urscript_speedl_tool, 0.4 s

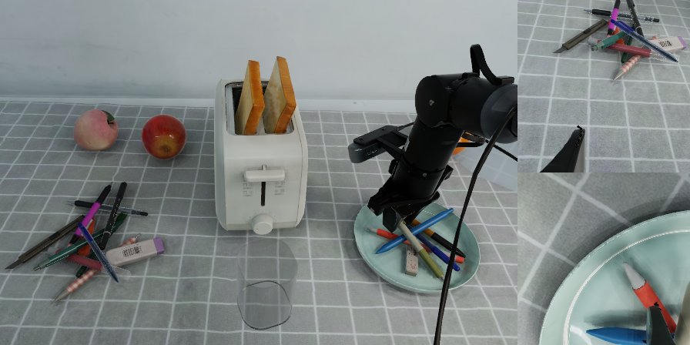R 223 486 439, -2 100 5, 84 -1 53, 24. L -253 403 147, 8 45 89, 99 -11 -4, 100. Camera 525, 2 67 74, 100 -3 0

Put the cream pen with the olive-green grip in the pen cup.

speedl(in_tool([0.000, 0.000, 0.000, 0.00, 0.00, 0.00]), a=5) # right
rq_move(206) # right
speedl(in_tool([0.000, 0.000, 0.000, 0.00, 0.00, 0.00]), a=5) # left
rq_move(0) # left
